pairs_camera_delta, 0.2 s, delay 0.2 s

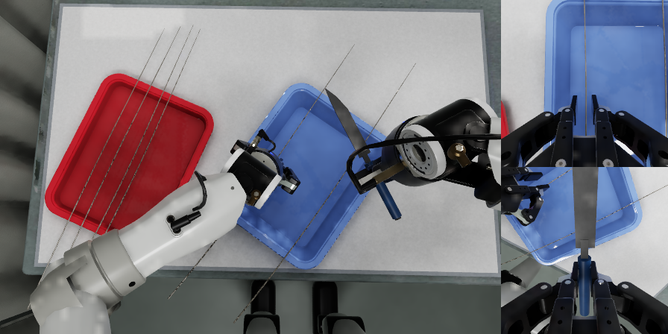R 188 9 601, -6 19 98, 88 -45 14, 15. L 43 -13 772, 23 -16 96, 82 57 -10, 22. Camera 837, -1 -15 -99

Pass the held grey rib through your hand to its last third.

R: position x=+0 y=+0 z=+0 rotation rx=+0.0 ry=-0.1 rz=+0.1 grip=-15 | L: position x=+26 y=-31 z=+4 rotation rx=-3.9 ry=-2.9 rz=+0.2 grip=+1
